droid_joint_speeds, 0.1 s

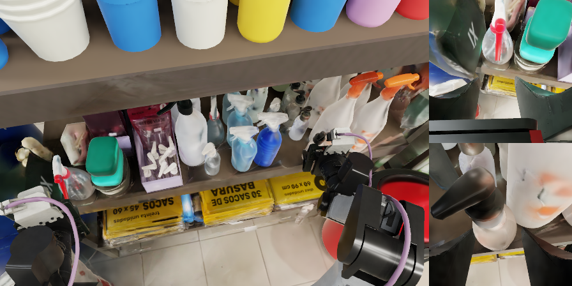R joints -21 110 39 50 -27 -9, 444 -319 52, 94 13 -31, 14 -99 -1, 60. L joints 4 12 27 -38 -21 -9, 180 301 178, 83 43 -36, 46 -89 1, 47. Camera 20 -30 816, 49 1 -87, 6 -100 2

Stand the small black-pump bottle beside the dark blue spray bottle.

[0.00, 0.00, 0.00, 0.00, 0.00, 0.00, 0.35, 0.00, 0.00, 0.00, 0.00, 0.00, 0.00, 0.45]
